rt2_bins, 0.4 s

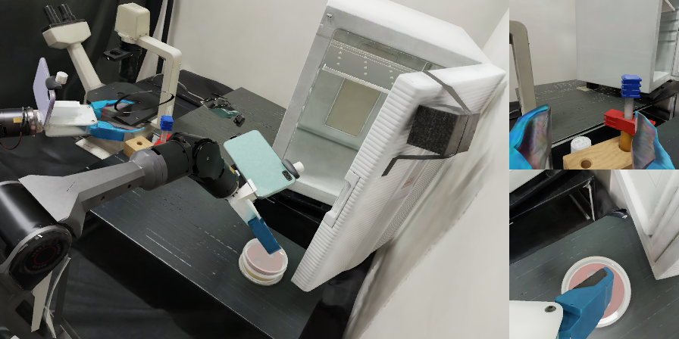R 374 -438 214, 57 -44 -69, -63 -78 -1, 117. L 439 -58 265, 78 -62 6, -62 -78 0, 69. Camera -268 -525 775, 81 18 -56, 39 -87 29

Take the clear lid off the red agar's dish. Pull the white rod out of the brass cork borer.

0 112 120 128 132 133 119 45 123 112 133 125 127 119 143
